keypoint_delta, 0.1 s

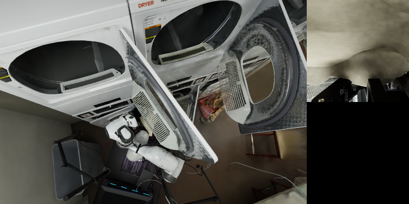R -37 1010 264, 71 36 60, -64 -3 77, 14. Camera 2376, 0 96 27, 100 0 0

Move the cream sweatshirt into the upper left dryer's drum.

R457451441467510532479514506
